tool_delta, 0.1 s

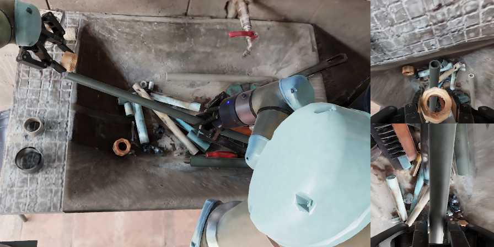R 144 836 363, -48 86 15, -30 0 -96, 23. L -197 738 463, 63 76 -18, 28 0 96, 45. Camera 989, 11 91 39, 99 -12 0

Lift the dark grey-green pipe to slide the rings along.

R521500482500498500477 L500500500500500500460
